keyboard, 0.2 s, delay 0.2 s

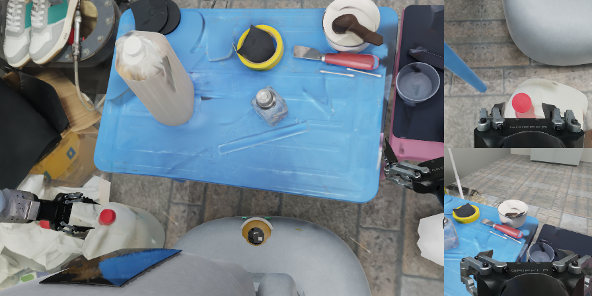R 130 706 158, -18 58 80, 97 -4 25, 103. L -624 1004 39, 37 93 -7, -18 0 -98, 62. Camera 1333, -26 95 19, 96 26 0

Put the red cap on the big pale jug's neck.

L> r16
